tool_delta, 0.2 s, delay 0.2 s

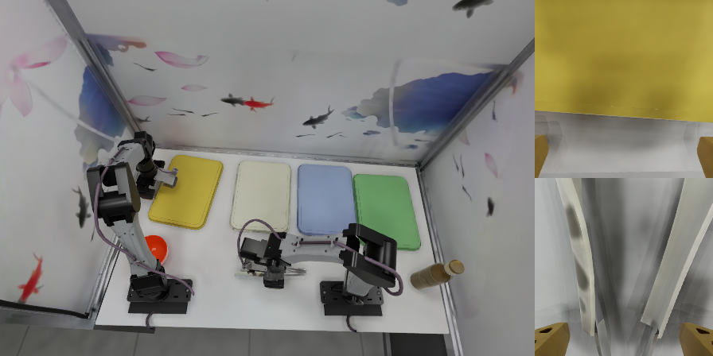R 37 953 203, 1 100 -1, 7 1 100, 69. L -431 955 529, -11 99 0, -10 -1 -100, 93. Camera 979, 1 86 51, 100 -1 0

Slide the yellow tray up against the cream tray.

R504500463499500501501 L495504509499501498501
